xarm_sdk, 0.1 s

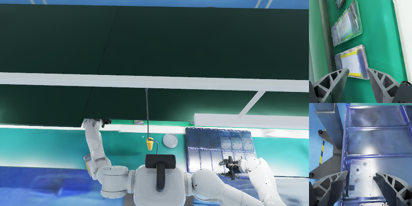R 159 -437 50, 9 54 -84, 99 -9 5, 54. L 559 422 42, 69 -23 -68, -67 16 -73, 33. Camera -121 19 1244, 57 2 -82, 4 -100 0
right.set_servo_cartesian([158.5, -436.5, 50.4, 176.3, -33.1, 87.1])
right.set_gripper_position(579)
left.set_servo_cartesian([559.2, 421.9, 42.2, -133.3, -2.4, -105.9])
left.set_gripper_position(354)

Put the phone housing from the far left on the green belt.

right.set_servo_cartesian([158.6, -436.6, 50.4, 176.3, -33.1, 87.1])
left.set_servo_cartesian([554.4, 423.0, 47.5, -132.7, -2.7, -105.9])
left.set_gripper_position(356)
